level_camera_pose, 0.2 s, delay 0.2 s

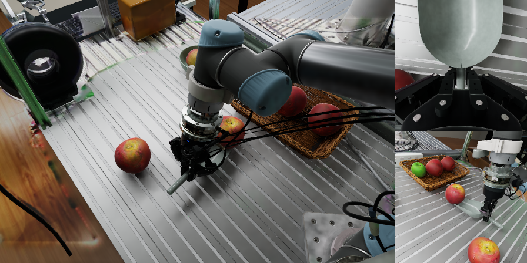R -18 669 366, -17 96 -20, 76 0 -65, 17. Camera 712, 1 80 60, 100 -1 0
R496667342483596480576500435017

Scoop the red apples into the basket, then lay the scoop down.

R502667354480596481569500427000
